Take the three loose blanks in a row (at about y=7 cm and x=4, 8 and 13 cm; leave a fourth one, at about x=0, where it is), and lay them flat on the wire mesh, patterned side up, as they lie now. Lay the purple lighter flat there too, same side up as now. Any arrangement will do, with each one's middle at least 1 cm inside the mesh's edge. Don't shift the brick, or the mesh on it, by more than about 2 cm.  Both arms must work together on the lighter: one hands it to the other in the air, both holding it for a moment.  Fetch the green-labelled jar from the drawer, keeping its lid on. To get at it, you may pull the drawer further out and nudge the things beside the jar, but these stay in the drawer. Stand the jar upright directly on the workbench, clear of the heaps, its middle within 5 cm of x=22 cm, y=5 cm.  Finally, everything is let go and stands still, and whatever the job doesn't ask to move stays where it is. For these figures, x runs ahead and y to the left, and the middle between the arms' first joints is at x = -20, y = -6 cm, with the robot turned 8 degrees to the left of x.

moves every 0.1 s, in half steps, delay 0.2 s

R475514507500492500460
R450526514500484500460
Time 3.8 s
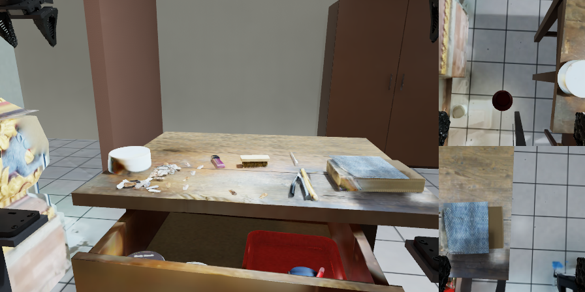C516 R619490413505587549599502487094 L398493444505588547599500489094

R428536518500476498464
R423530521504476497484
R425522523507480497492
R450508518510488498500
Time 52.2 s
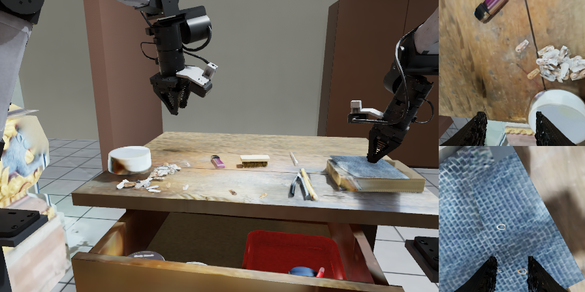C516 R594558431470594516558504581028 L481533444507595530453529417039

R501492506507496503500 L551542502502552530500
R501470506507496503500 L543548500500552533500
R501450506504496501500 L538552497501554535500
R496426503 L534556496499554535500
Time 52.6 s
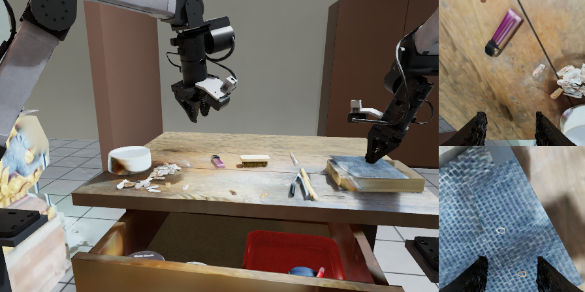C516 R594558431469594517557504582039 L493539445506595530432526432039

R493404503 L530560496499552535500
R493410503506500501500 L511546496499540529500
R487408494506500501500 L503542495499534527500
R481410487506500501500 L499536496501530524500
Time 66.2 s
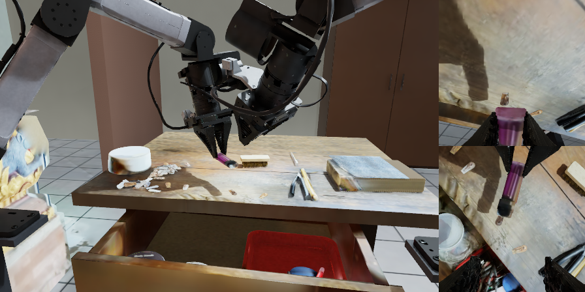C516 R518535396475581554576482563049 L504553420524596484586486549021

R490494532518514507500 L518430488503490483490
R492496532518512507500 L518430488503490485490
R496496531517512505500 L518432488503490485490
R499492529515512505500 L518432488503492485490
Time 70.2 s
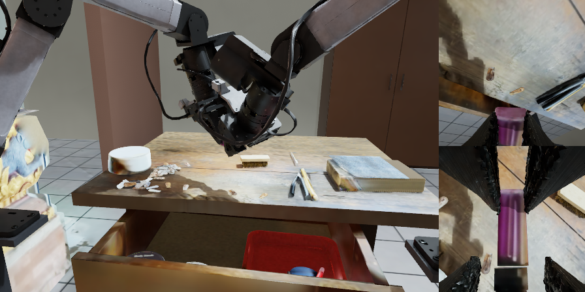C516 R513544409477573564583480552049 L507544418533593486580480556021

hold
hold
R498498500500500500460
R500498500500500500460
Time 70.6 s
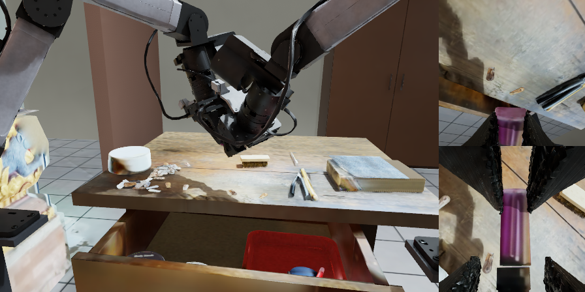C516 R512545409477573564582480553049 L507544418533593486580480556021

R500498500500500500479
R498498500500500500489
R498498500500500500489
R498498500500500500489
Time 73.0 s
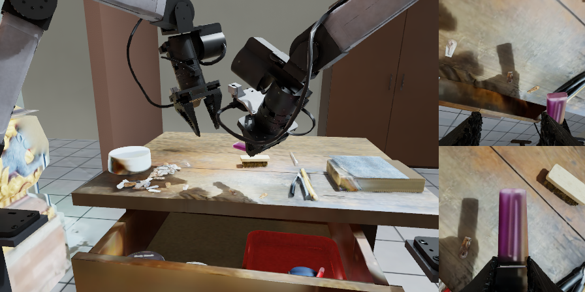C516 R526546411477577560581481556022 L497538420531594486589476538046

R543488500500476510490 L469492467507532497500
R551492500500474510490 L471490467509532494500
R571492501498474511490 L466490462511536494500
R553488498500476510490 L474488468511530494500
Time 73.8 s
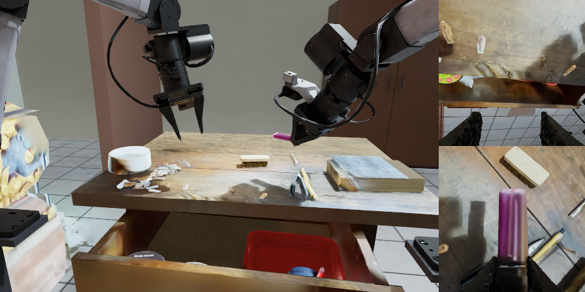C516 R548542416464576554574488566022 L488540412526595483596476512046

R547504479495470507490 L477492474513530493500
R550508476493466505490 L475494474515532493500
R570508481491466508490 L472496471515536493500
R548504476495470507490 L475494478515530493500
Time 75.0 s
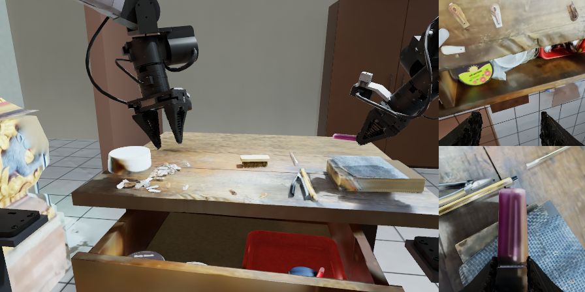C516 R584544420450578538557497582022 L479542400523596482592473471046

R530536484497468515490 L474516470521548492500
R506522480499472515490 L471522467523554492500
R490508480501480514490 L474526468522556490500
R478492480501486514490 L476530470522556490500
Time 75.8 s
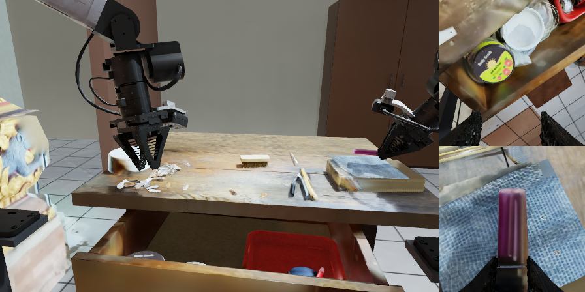C516 R594551420444577529545499589022 L470551388518597485567476430046

R486498489498498509490 L492542477524556487500
R492500491497500505490 L492544479524556487500
R495502493 L494544481524556485500
R497504494 L497544486522556486500
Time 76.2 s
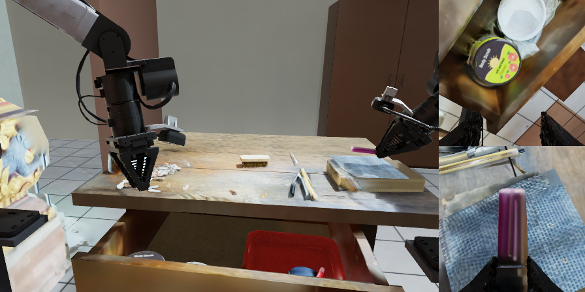C516 R592550419440575528544501590022 L467559383516598487546481413046

R499504496 L500544488522556486500
R499504496 L503546493522556486500
R499504496 L501548494522554486500
R499504496 L502540500517542491500
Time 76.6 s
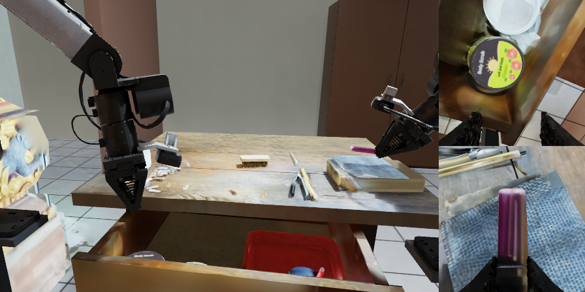C516 R592550419439575528544502590022 L466566379517598490521487403046

L502538502515536493500
L502536502513532493500
L496536501513530493500
L494534499511528496500
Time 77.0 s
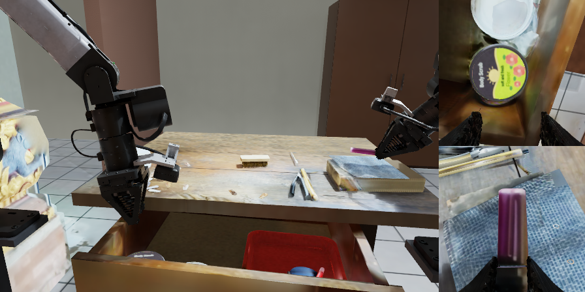C516 R591551419439575527544503590022 L466571379519598493503492400046

L496526501509522496500
L498524500509520496500
L494526499508520498500
L492528500508520498500
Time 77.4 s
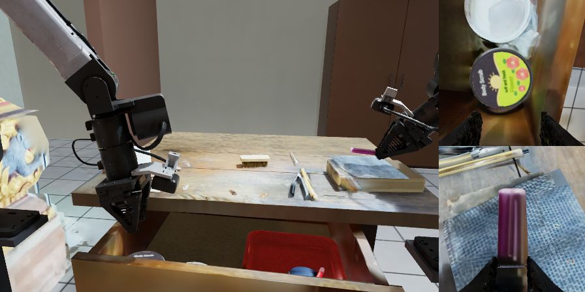C516 R591551418439575527544503590022 L466574379520598494493495400046

L490526500508516498500
L490518500506512499500
L492514500506510499500
L491512498504508499500
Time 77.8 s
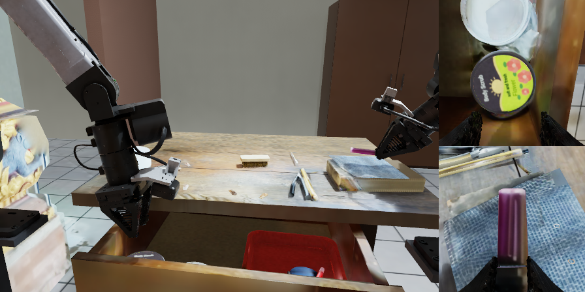C516 R591551418439575527544503590022 L466576379520598495487497401046

L489512498504506501500
L487512498
L489510498
L494506499
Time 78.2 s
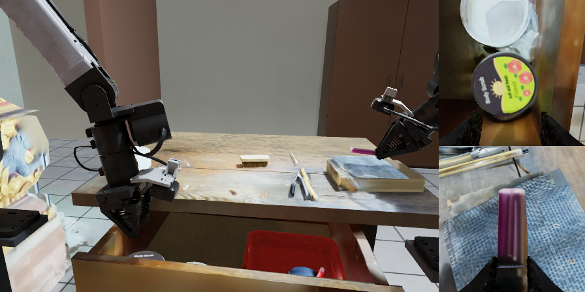C516 R591551418439575527544503590022 L466577379520598495485498401046

hold
hold
hold
hold
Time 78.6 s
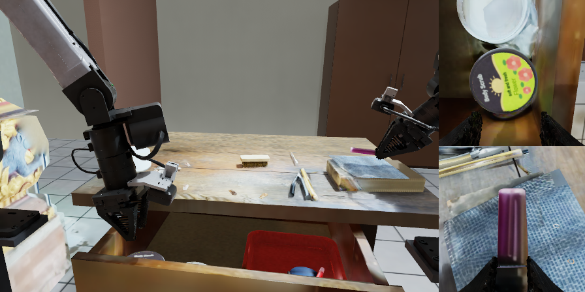C516 R591551418439575527544503590022 L465577379520598496484499401046

hold
R502508502 L502520502
R502516500 L505540503
R500524500 L507554505
R500528502 L511552506
R501530504 L518532499500498492500
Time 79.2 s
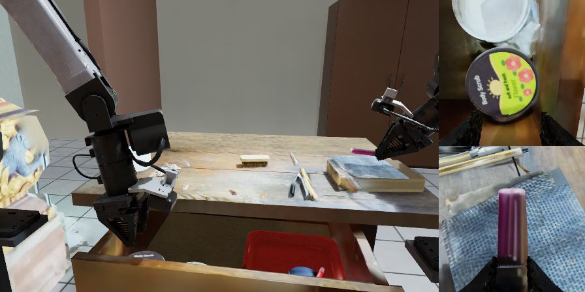C516 R591552418439575528544502590022 L464583378517598495483498401046

R503534504 L519516490500498492500
R502532502 L514502477500498492540
R500526500 L508498468501498494540
R500518500 L498500447493496497530
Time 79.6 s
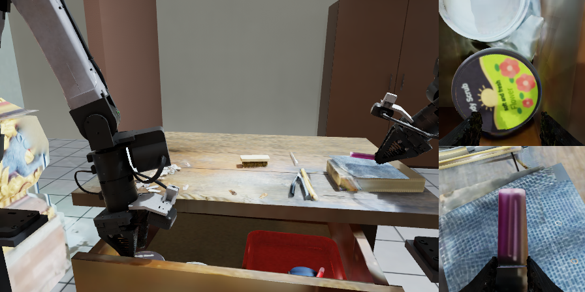C516 R592555418440575529544501590022 L466588379519598500482503402064

R500516500 L487500423484498501510
R500516498494500503523 L480500418480496502506
R500516498494500503523 L478500419478494502500
R500512498496498503516 L482498438480492504500
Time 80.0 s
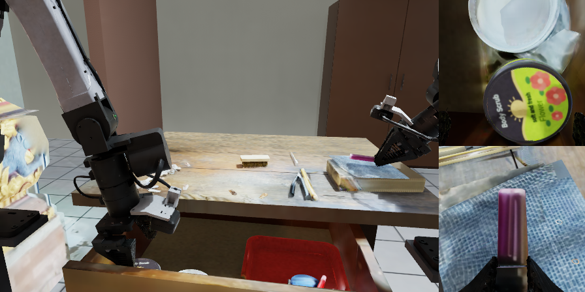C516 R592555419440575529544500590027 L467588375522597505480509402093

R498506498 L483498454480492504500
R504480497 L486498468482492503500
R509458496 L486498472482494503500
R513436493498504498500 L494498477476496505500
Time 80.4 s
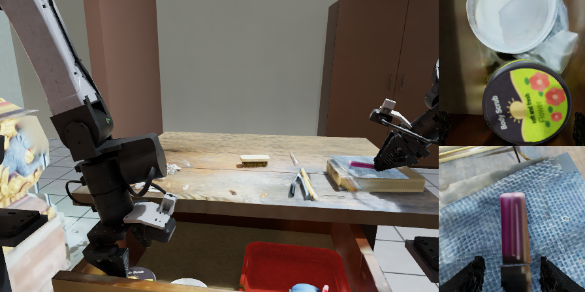C516 R592557418440575528544503590043 L466588371522597504481508402093

R517416495499508494500 L500498480469498506500
R515400493496516489500 L510500486459500508500
R516404489489522484500 L516500489455504509500
R511428486485522487500 L520496490465508507500
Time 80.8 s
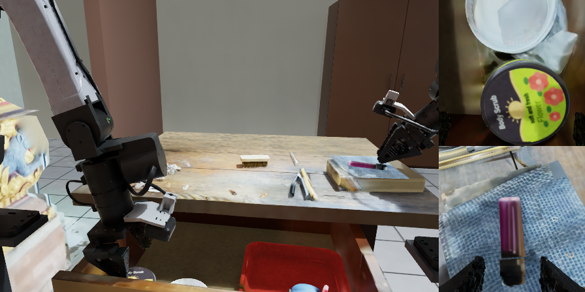C516 R593549419442576530546501589043 L466589371521598497483501401094

R511440482483524487500 L523490492468510504500
R504450481482522489500 L519490490472510503500
R505448485486520489500 L517492495472506503500
R504448491490518488500 L513492495474506503500
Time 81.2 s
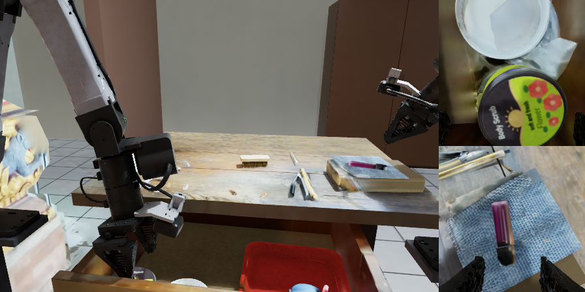C516 R596541418450581531555502583043 L469589371518597484481488403094

R504456489492514489500 L511490492478504502500
R504460489494512491500 L511490492480504502500
R504460491496512491500 L511488492480504504500
R502458491496510491500 L511490494480502504500
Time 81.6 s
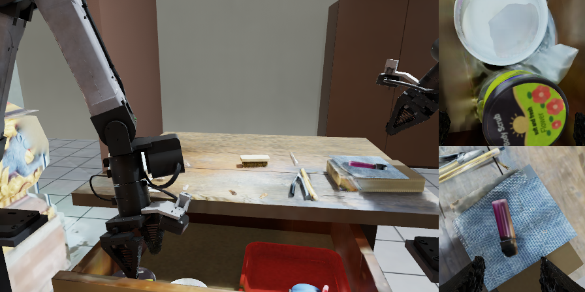C516 R596536418455584530561504579043 L470590372517596478479481404094

R503454493498510490500 L511490496482502503500
R503456493498510492500 L509490494482502503500
R503464493501508494500 L507490493484502503500
R501470494501504494500 L507488493486500501500
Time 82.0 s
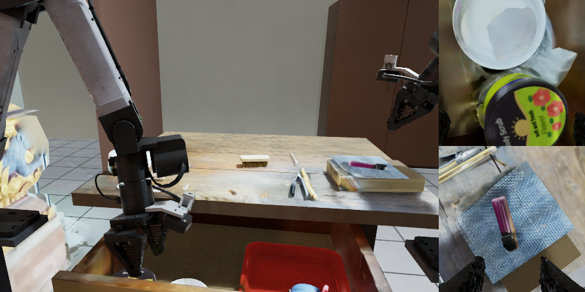C516 R597534417459586530565504576043 L471590373515595474478477405094

R499472494 L504488491488500500500
R499472496 L505488493488498502500
R500472498 L505488493488498502500
R500476498 L503490495490498502500
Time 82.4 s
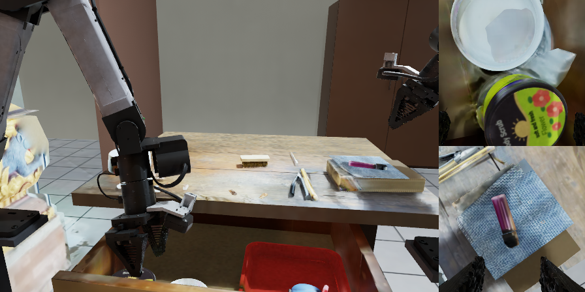C516 R597533417460587530566504575043 L471590372515595472478475406094

R500486498 L501494496494500501500
R500496498 L497498494
hold
hold
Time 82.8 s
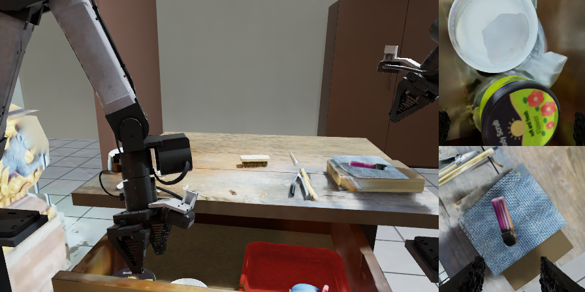C516 R597530417462587531566502575043 L472588372514594468478471407094

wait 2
L499508494
L495514487
L495522485
L497528482
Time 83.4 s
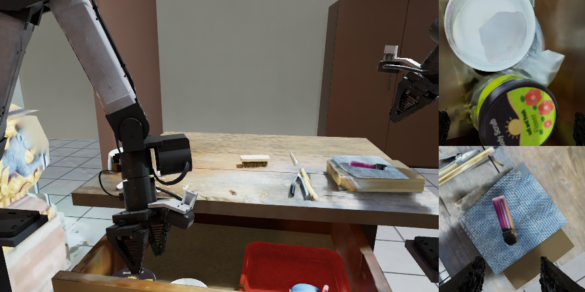C516 R597530417462587531566502575043 L471589371514594468478471407094

L493532485
L491530487
L494528489
L496526489
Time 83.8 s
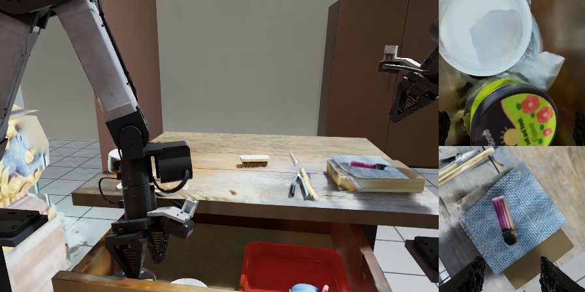C516 R597530417462587531566502575043 L471592369513594467477471407094

L496526489
L494526489
L494518491
L495512495
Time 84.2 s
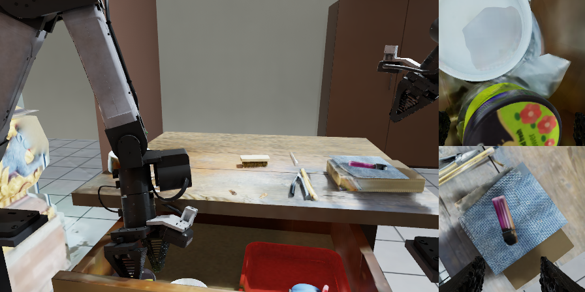C516 R597530417462587531566502575043 L471595368513593467477471407094

L493516497
L493522497
L492528500
L492528500
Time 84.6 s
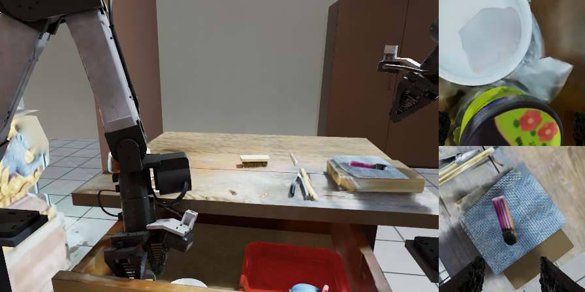C516 R597530417462587531566502575043 L471597367514593467477471407094

L495522507508494498500
L497514515511492496500
L498510521515492495500
L495508527520492496500
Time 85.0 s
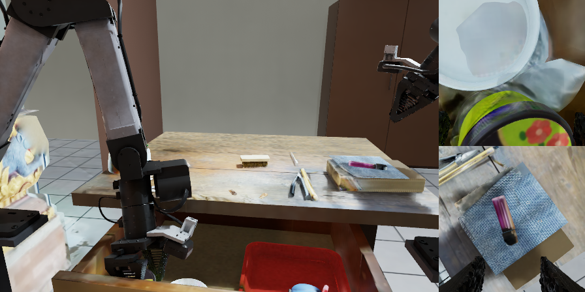C516 R597530417462587531566502575043 L471600367514593467477471407094

L498504533524492497500
L498500533524490497500
L499484527520492496500
L499470518516492497500
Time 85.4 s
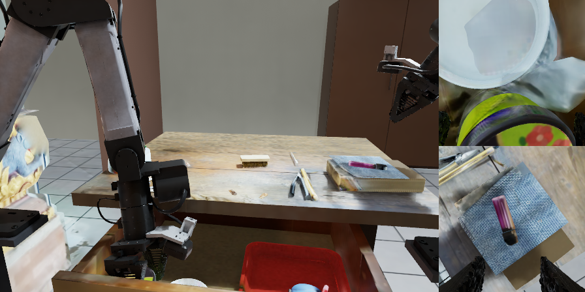C516 R597530417462587531566502575043 L471601369514595472478475406094

L499456516511494496500
L490452514507494497500
L472456514506496501500
L458464516505496503500
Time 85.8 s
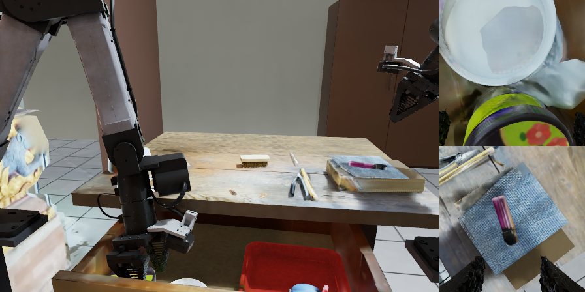C516 R597530417462587531566502575043 L473596371517595475478479405094

L448466518503496504500
L449468520
L462476513
L474484505
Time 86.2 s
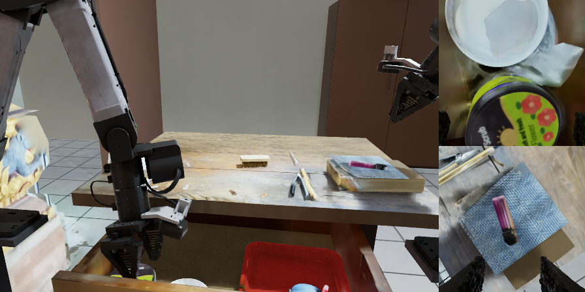C516 R597530417462587531566502575043 L468591373517595475480479404094

L482492501
L484494501
L486492503
L488492502
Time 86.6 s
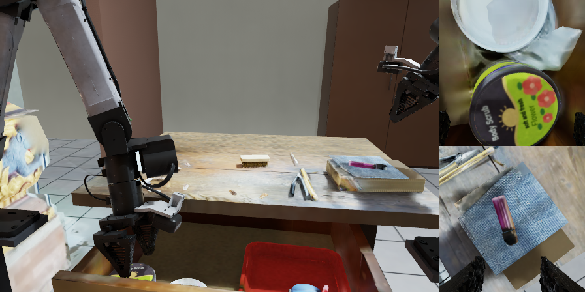C516 R597530417462587531566502575043 L466590373516596475480478404094

L493492503
L497496505
L499500504
L498502502
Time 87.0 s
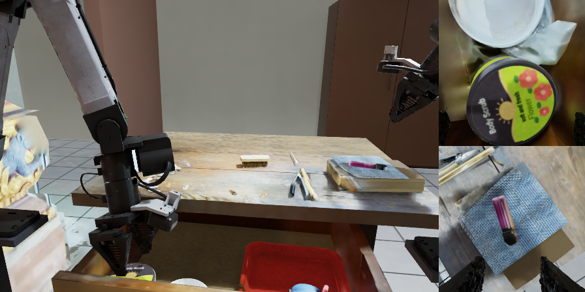C516 R597530417462587531566502575043 L465589373517595475479479404094

hold
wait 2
L498510500
L498520498
L499528494
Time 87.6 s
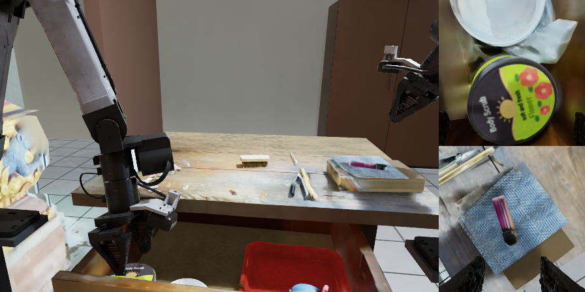C516 R597530417462587531566502575043 L464589373516596476480479404094

L502534491
L504534487
L501530484
L504526481
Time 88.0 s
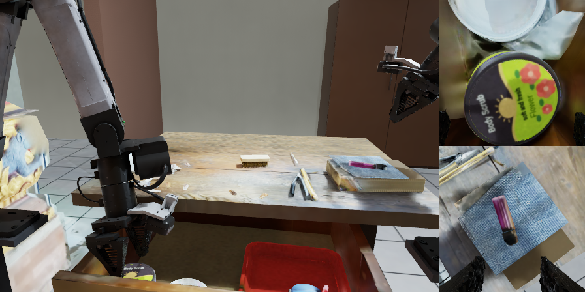C516 R597530417462587531566502575043 L463592373516596476480479404094

L504524481
L504522487
L502518491
L501522494
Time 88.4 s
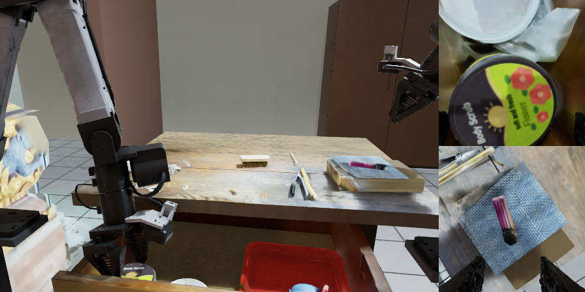C516 R597530417462587531566502575043 L463594370517596476478480404094

L499528494
L499534494
L499536494
L503528495
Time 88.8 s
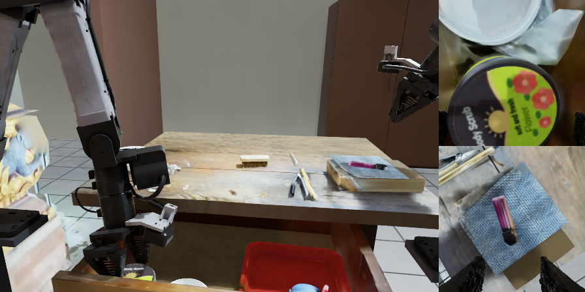C516 R597530417462587531566502575043 L463596370516596476479480404094

L504522499506496499500
L505516503512494498500
L504516509520492498500
L507512517528490497500
